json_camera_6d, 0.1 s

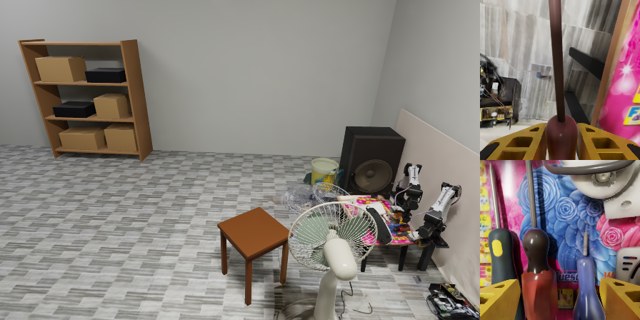R 1144 432 2009, -32 87 37, -2 -39 92, 56. L 1182 550 1841, -3 81 58, -16 -58 80, 20. Camera 1640, 0 -90 -43
{"right": {"position": [1.144, 0.432, 2.009], "rotation": [-0.948, -0.284, -0.143, -0.022, -0.392, 0.920], "gripper": 0.056}, "left": {"position": [1.182, 0.550, 1.841], "rotation": [-0.986, 0.067, -0.152, -0.162, -0.580, 0.798], "gripper": 0.020}}

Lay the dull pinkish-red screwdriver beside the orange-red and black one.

{"right": {"position": [1.148, 0.388, 2.022], "rotation": [-0.949, -0.317, 0.004, 0.119, -0.345, 0.931], "gripper": 0.075}, "left": {"position": [1.186, 0.523, 1.861], "rotation": [-0.995, 0.038, -0.097, -0.101, -0.569, 0.816], "gripper": 0.000}}
